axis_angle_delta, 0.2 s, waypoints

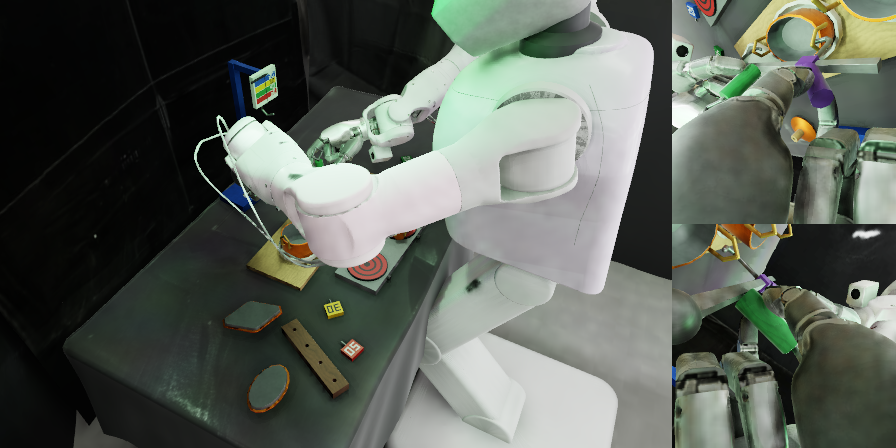R 440 24 136, 5 85 -53, -97 16 18, 16, tips -41 -83 196, -40 -108 195, -24 -79 95, -4 -82 90, 15 -87 80. L 480 117 142, -41 -31 -86, 91 -12 -40, 13, tips -42 85 193, -42 107 193, -25 78 98, -4 80 93, 15 85 83. Camera -16 879 870, 32 -66 -68, -90 -43 -2

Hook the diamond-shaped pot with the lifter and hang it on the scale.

right position: -0.1 -0.4 0.0; rotation: -0.23 0.93 0.27 0.1; gripper: 0.0; thumb: 0.0 0.0 0.0; index: 0.0 0.0 0.0
left position: 0.2 0.5 0.0; rotation: 0.78 0.47 0.40 0.4; gripper: 0.0; index: 0.0 0.0 0.0; middle: 0.0 0.0 0.0; ring: 0.0 0.0 0.0
